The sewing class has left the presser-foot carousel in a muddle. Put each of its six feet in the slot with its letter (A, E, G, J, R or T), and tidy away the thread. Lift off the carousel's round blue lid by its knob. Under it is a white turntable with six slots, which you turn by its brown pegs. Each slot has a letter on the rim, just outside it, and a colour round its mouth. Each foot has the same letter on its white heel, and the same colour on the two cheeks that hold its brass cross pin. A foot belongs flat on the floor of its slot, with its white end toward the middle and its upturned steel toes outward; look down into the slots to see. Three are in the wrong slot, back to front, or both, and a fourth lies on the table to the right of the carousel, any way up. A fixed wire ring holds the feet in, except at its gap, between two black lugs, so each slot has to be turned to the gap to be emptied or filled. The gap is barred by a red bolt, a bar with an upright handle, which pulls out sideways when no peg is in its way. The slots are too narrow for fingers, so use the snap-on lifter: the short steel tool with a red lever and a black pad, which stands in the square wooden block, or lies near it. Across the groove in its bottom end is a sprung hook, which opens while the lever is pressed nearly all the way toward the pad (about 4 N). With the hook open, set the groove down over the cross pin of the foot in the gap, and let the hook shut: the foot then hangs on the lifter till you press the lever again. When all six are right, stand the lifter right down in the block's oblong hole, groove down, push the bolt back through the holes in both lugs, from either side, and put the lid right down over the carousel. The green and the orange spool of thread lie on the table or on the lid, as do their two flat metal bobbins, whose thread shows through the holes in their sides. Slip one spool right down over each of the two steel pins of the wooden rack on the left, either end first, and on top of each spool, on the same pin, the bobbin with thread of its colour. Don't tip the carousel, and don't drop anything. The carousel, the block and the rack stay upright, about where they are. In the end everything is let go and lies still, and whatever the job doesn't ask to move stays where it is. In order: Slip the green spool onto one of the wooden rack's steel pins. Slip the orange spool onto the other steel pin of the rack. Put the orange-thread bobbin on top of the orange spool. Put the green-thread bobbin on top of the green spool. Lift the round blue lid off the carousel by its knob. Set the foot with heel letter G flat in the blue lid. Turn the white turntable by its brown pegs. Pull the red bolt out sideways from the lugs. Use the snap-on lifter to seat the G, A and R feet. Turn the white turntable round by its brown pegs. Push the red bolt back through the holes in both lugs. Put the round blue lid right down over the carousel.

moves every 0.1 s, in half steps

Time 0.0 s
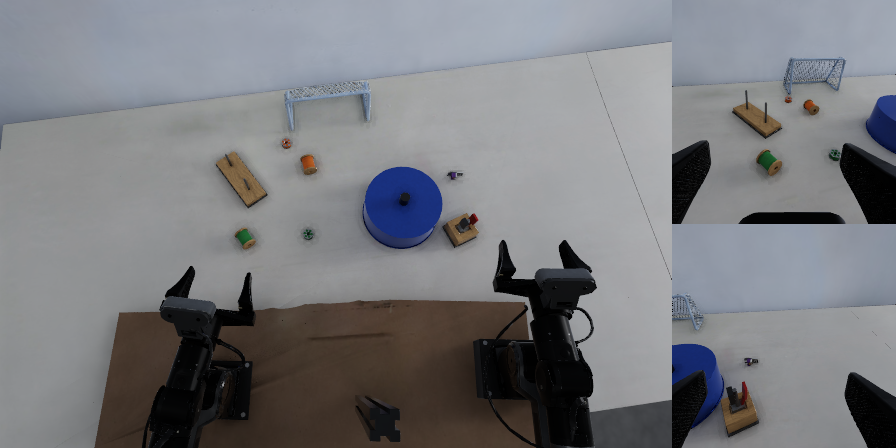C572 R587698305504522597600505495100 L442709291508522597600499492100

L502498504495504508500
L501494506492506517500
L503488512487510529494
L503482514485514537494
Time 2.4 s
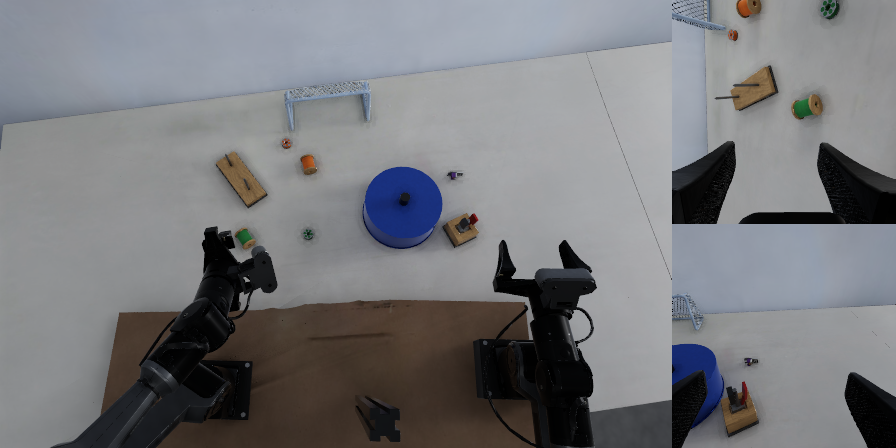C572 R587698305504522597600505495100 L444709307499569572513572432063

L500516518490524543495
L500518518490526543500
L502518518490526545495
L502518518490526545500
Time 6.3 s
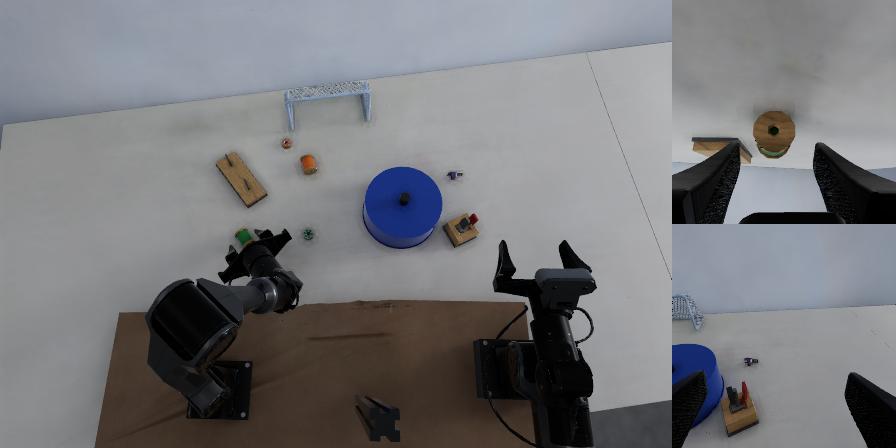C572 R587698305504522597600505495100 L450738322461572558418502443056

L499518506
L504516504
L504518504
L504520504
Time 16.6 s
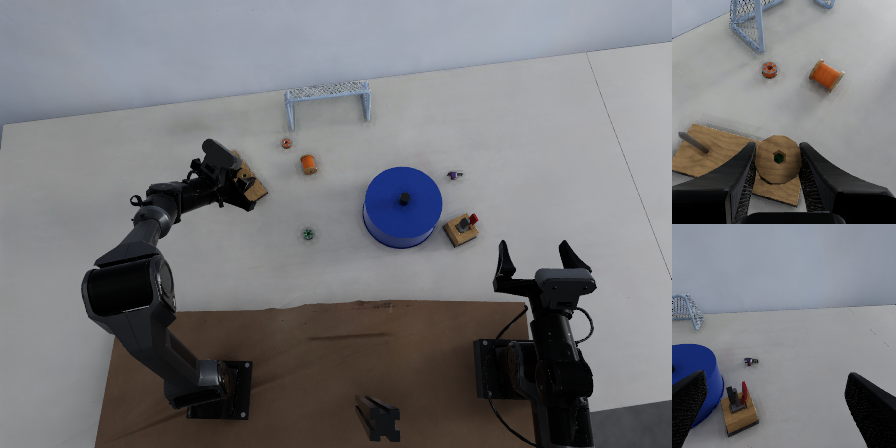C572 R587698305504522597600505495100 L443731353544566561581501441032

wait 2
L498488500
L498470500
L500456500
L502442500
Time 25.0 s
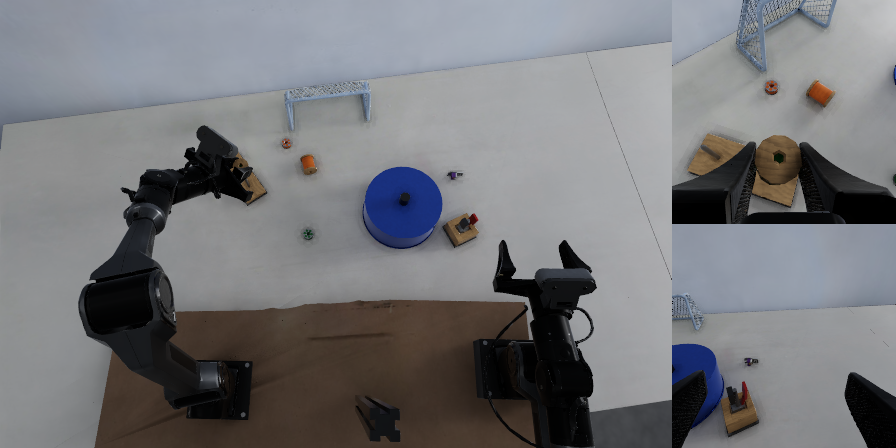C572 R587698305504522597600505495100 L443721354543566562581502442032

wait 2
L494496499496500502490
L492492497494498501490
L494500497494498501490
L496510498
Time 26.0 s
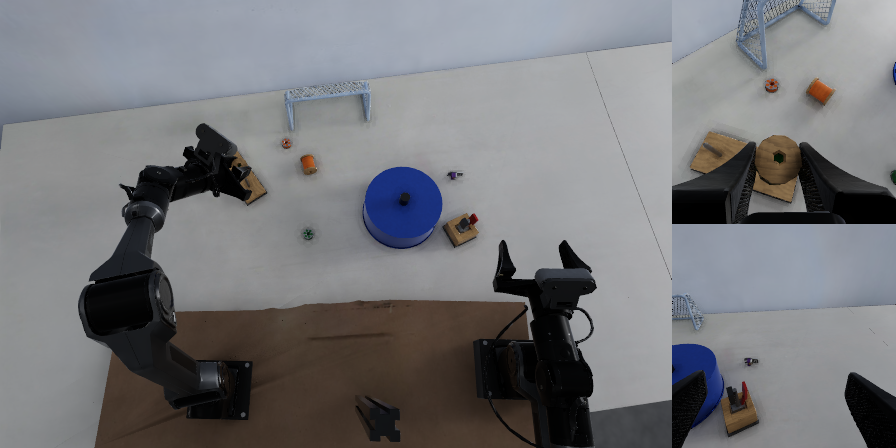C572 R587698305504522597600505495100 L443720354542568560581502441032

L498524500
L498522500
L496520500
L496518500
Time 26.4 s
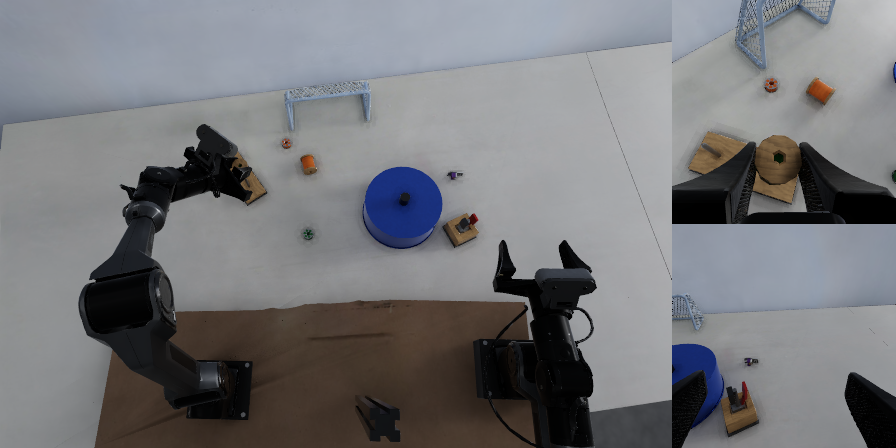C572 R587698305504522597600505495100 L443721354543568560581502441032

L496518498
L496518498
L498514500
L498508500
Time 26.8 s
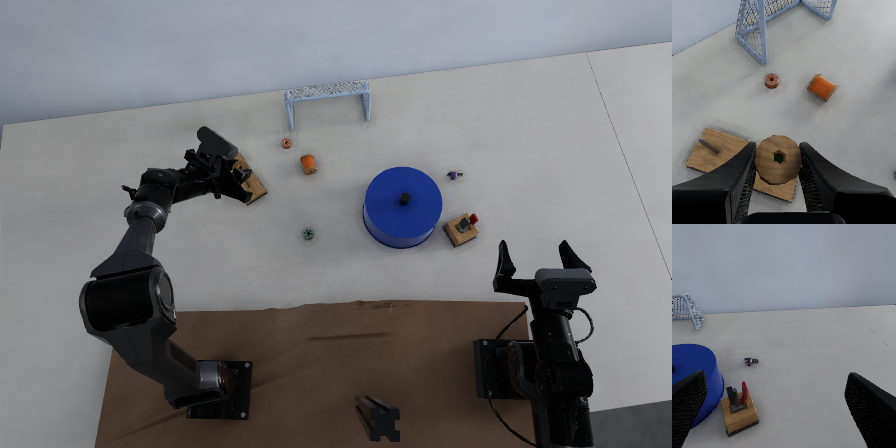C572 R587698305504522597600505495100 L443723354542568560581501442032

hold
hold
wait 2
L500504500
L500508498
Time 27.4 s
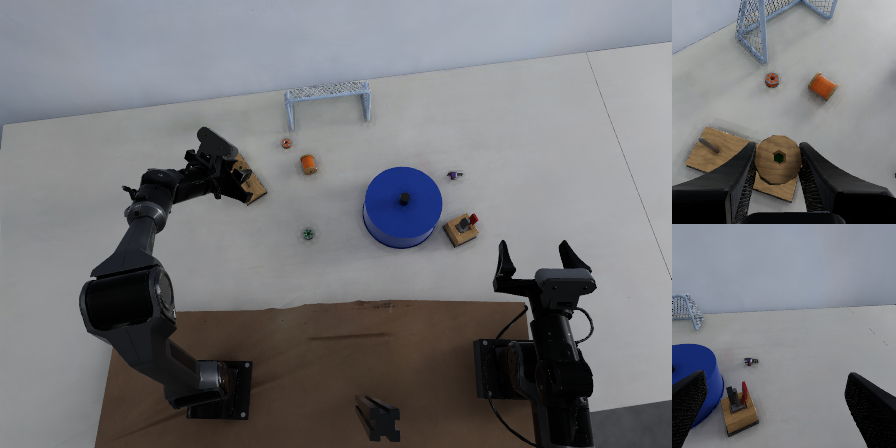C572 R587698305504522597600505495100 L443723354542568560581501442032

L500512498498500500490
L500514498
L502514500
L502516500
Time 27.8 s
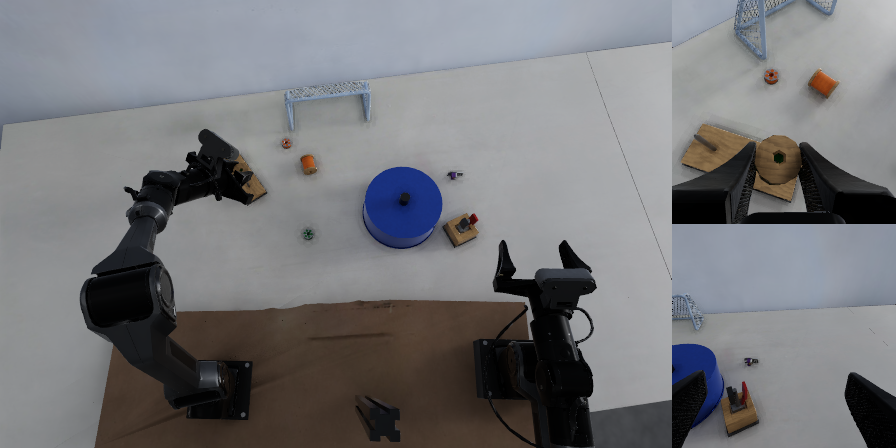C572 R587698305504522597600505495100 L443725354542569559582500442032

L500518502500500500507
L500520500
L500520500
L498518500
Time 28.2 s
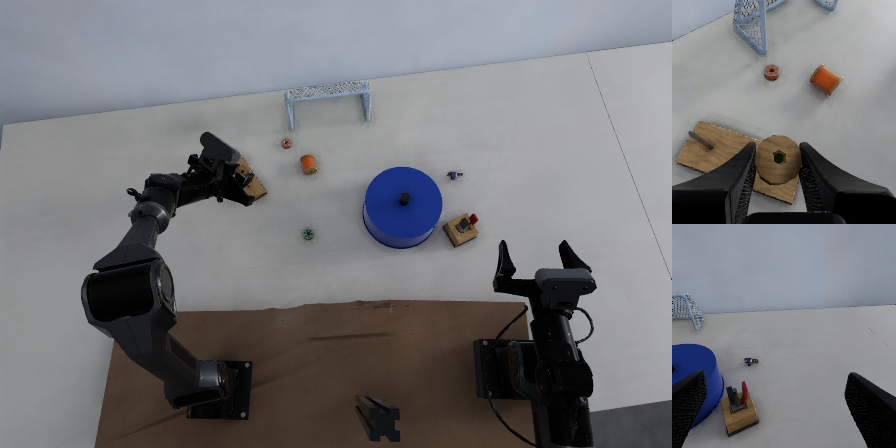C572 R587698305504522597600505495100 L443728354542569559582500442032

L500516500
L500516500
L500516500
L500516500
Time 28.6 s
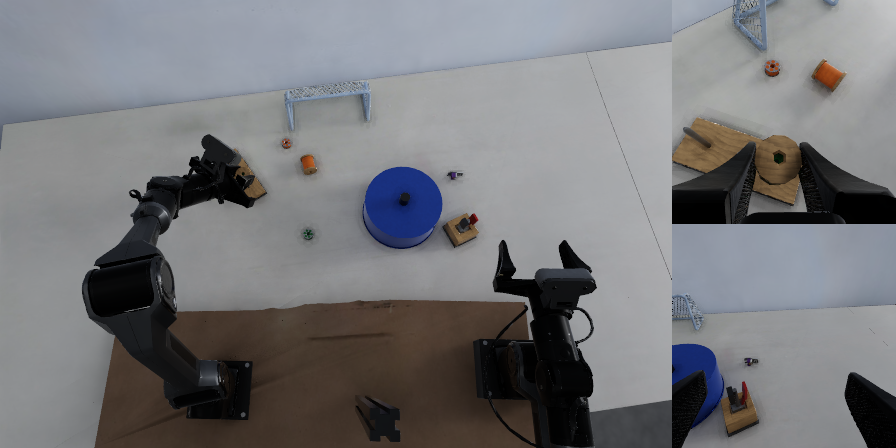C572 R587698305504522597600505495100 L443731354542569559582500442032

L500516500
L500516500
L500516500
L502516500
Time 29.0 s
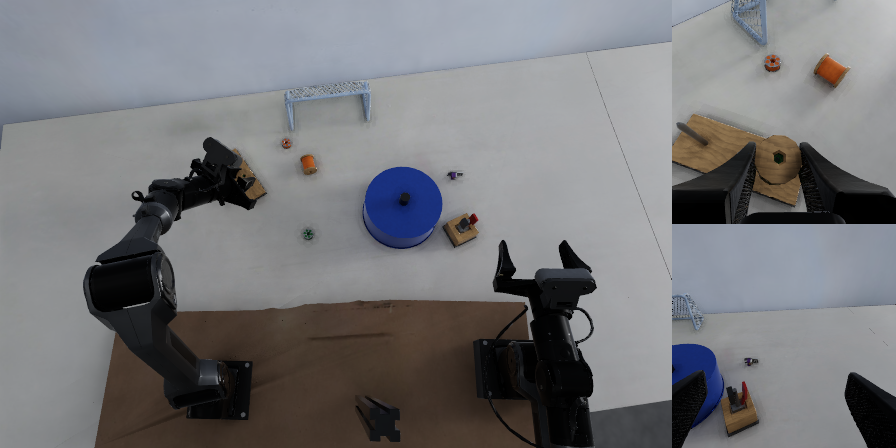C572 R587698305504522597600505495100 L443733354542569559582500442032

L502516500
L502516500
L502516500
L502518500
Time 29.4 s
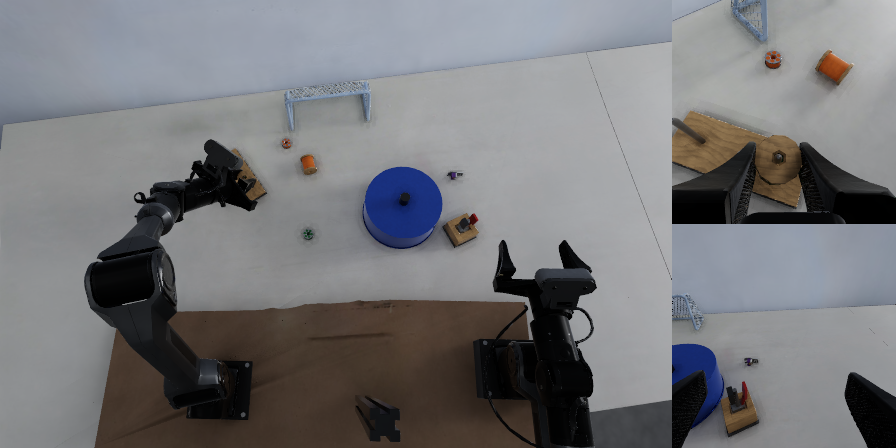C572 R587698305504522597600505495100 L443735354542568560582500443032

L502518502
L500518502
L500512502
L502506502
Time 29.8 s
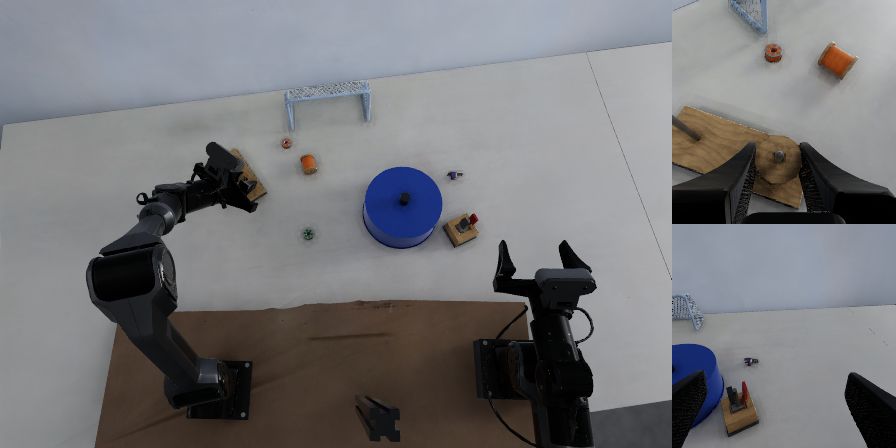C572 R587698305504522597600505495100 L443738354542569559582500442032

hold
hold
hold
L500500500502500500515
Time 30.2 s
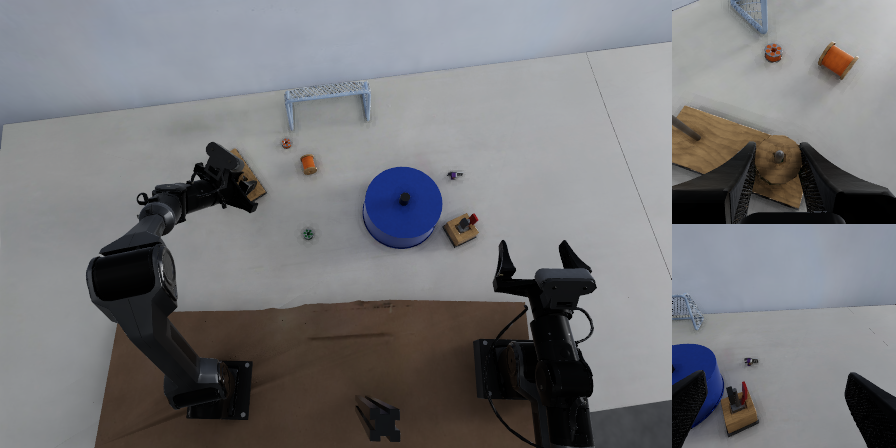C572 R587698305504522597600505495100 L442738354542569559582500442035

L500500500502500500515
L502500500502500500509
hold
L504500498
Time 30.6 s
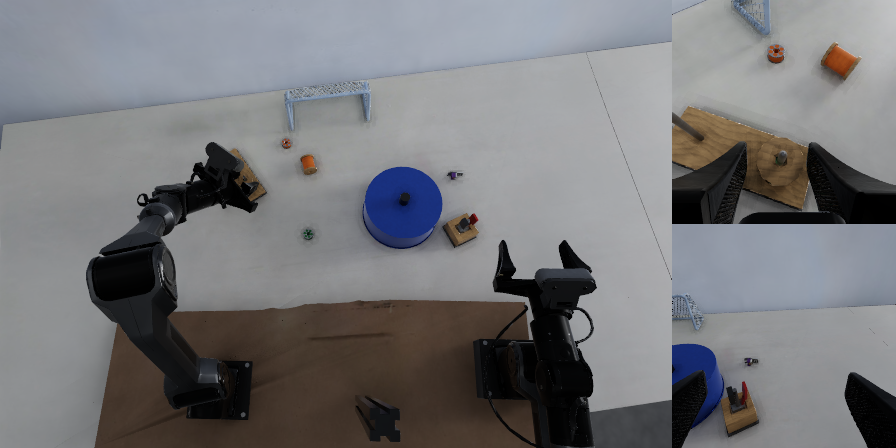C572 R587698305504522597600505495100 L442738354541568560582501443046

hold
L499476494
L495452490
L491432487
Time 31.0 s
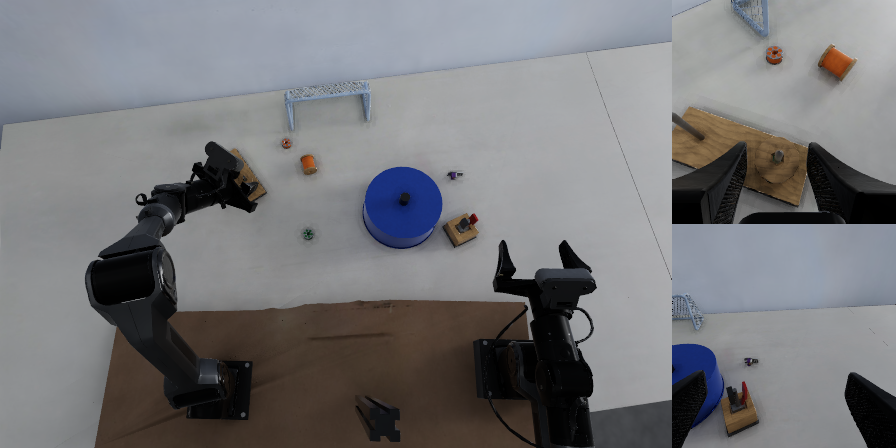C572 R587698305504522597600505495100 L442736353541569560582501443046

L491420485
L512418497500488502500
L533418511502472504500
L550430521501460506500
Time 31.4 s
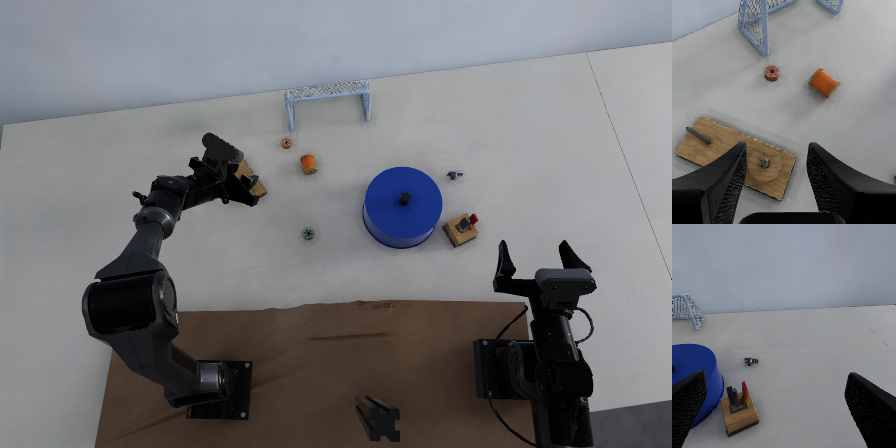C572 R587698305504522597600505495100 L446724352536570562586500449046

L554444525503456508500
L540462524503460508500
L526470524505466508500
L520474524507470507500
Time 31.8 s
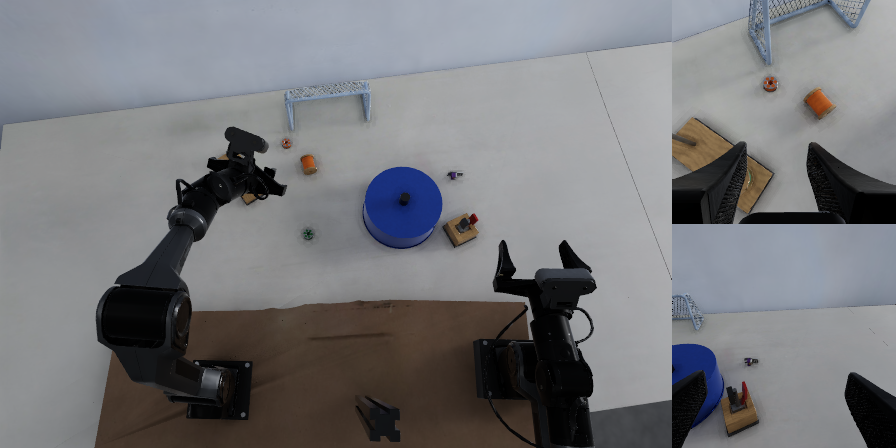C572 R587698305504522597600505495100 L455722352520574565594504467046

L520474524510472505500
L524476524510474505500
L524480524510476505500
L526484524508476503500
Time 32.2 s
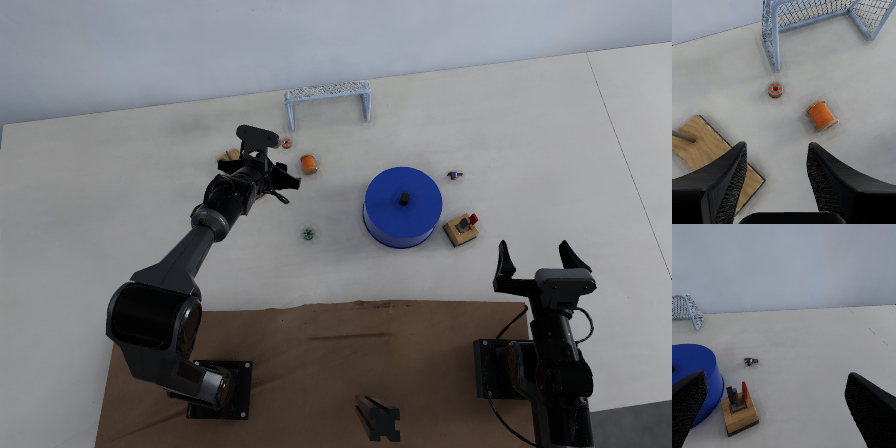C572 R587698305504522597600505495100 L459720354507573568598508480046

L526488524506476503500
L536496523506468505500
L546502524505460508500
L552512527505456508500
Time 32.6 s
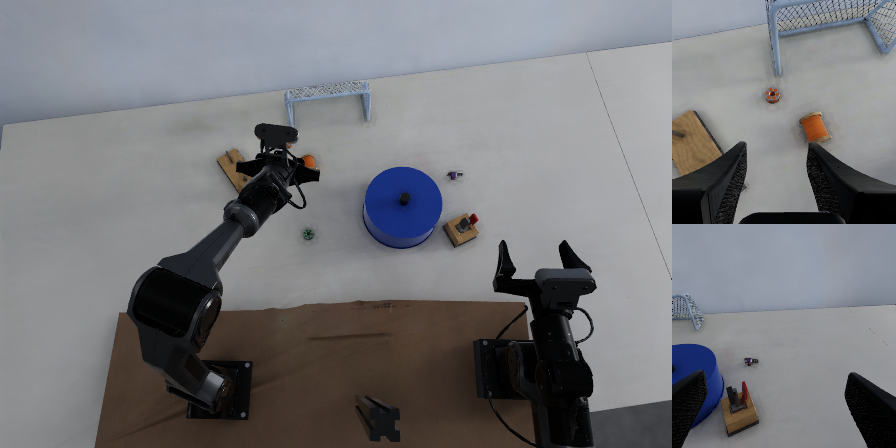C572 R587698305504522597600505495100 L467722356493573568599512498046

L554520529505454508500
L544530526505458508500
L534532521505464507500
L525528516505470507500
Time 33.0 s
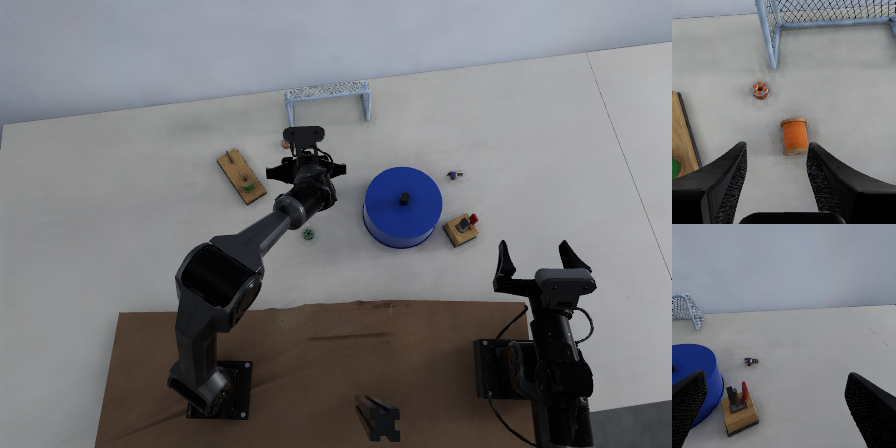C572 R587698305504522597600505495100 L477730358476572565597517518046

L519520516506476505500
L511506515506484503500
L505502514506490503500
L503502514506492503500
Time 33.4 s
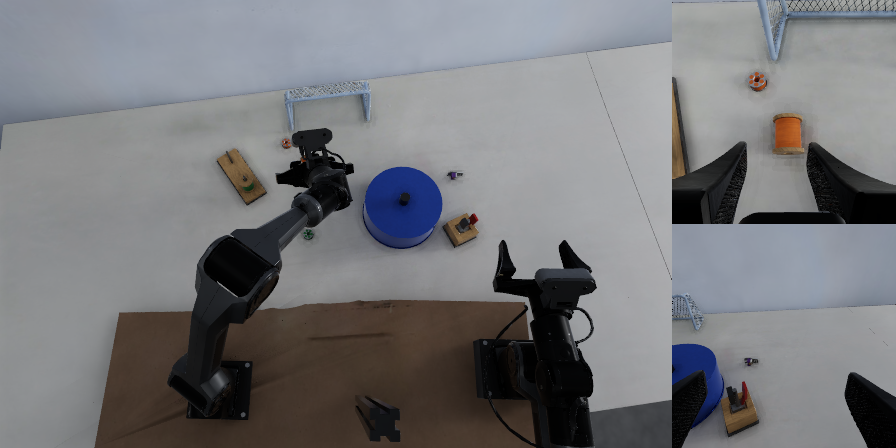C572 R587698305504522597600505495100 L480734358469572562595518526046

L503502514506494503500
L503502514506494503500
L503502514506494503500
L501502514506496501500
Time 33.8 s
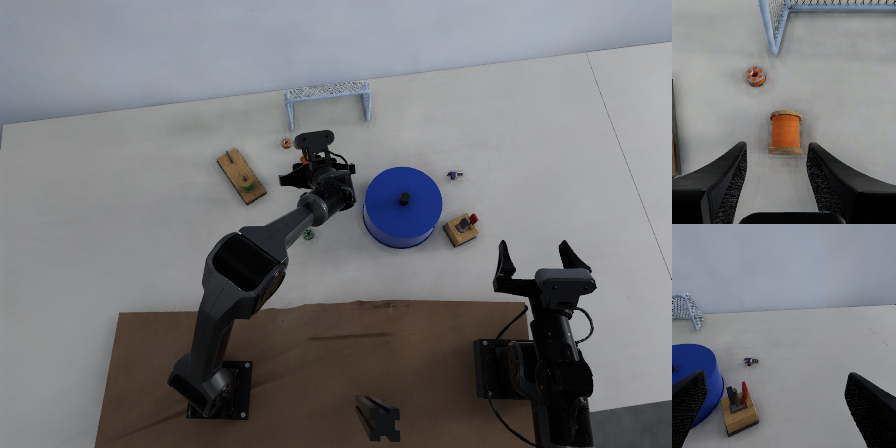C572 R587698305504522597600505495100 L480737359466572561594519529046

L499502514506498501500
L499496514506500501500
L501492512506500501500
L501488512506500501500
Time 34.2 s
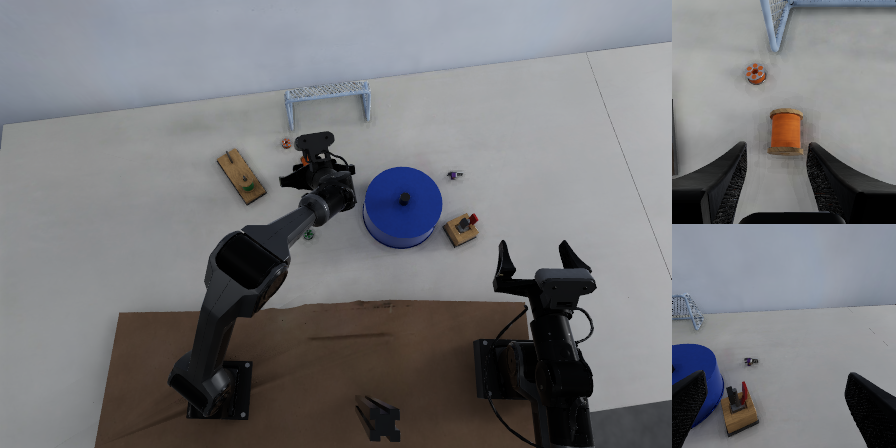C572 R587698305504522597600505495100 L480739359466572561593520530046

L501488512506500501500
L501488512506500501500
L501486512506500501500
L501488510
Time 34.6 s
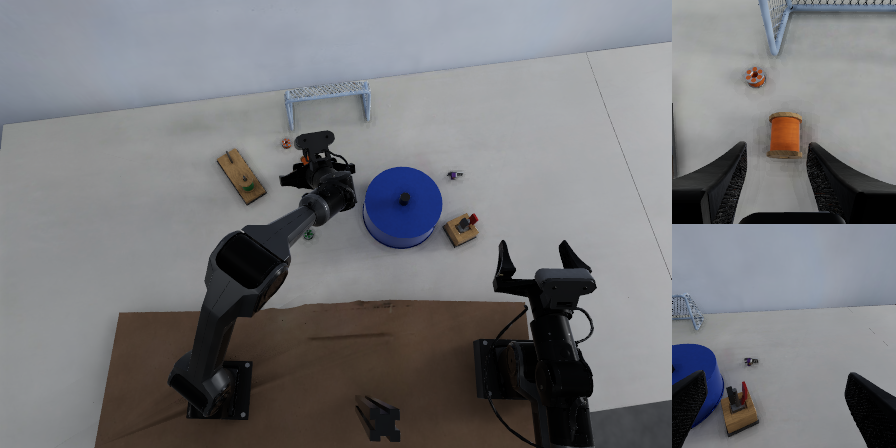C572 R587698305504522597600505495100 L480738360466571562593519530046

L501492506
L500496504
hold
hold
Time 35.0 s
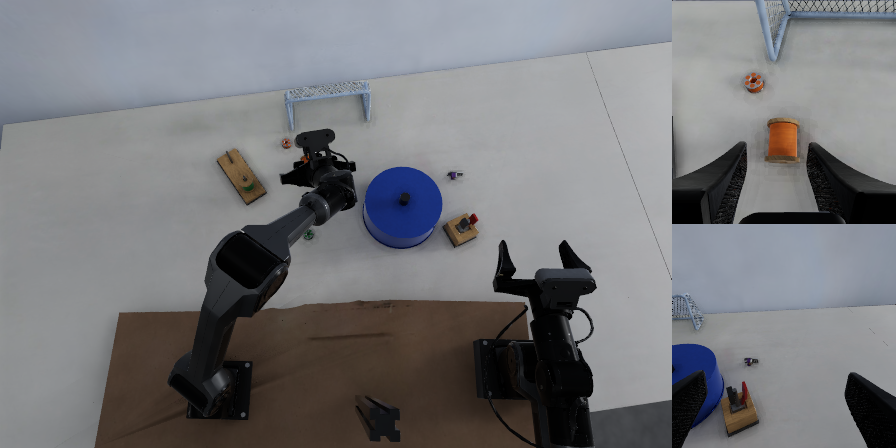C572 R587698305504522597600505495100 L480737360466570563593519530046

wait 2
L498512502500502500500
L496522504
L495528506
L493530505
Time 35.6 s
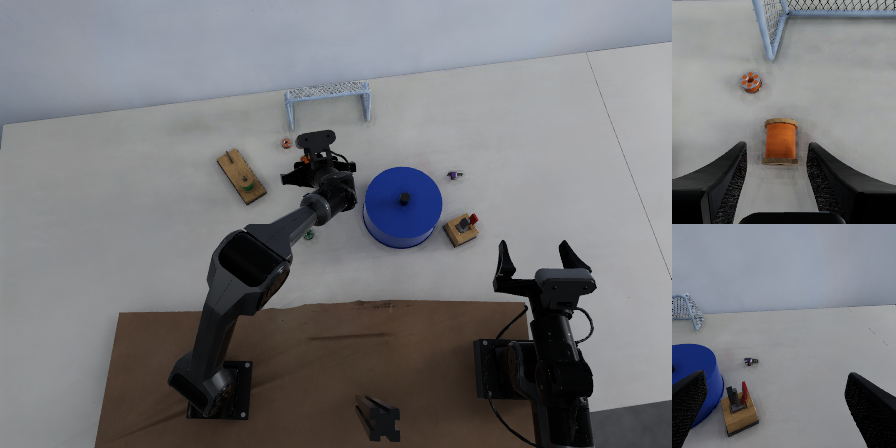C572 R587698305504522597600505495100 L481739361466569563594519530046

L494526501498504500500
L496522502
L496522502
L496524502
